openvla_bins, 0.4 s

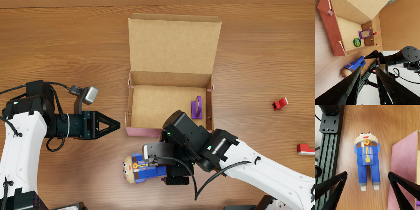R 17 155 798, -50 34 80, -8 -93 35, 88. L -113 53 738, 87 4 50, 50 -11 -86, 29. Camera 902, 0 -35 -94

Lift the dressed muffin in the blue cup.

128 128 128 128 128 128 254 136 117 125 175 141 156 88
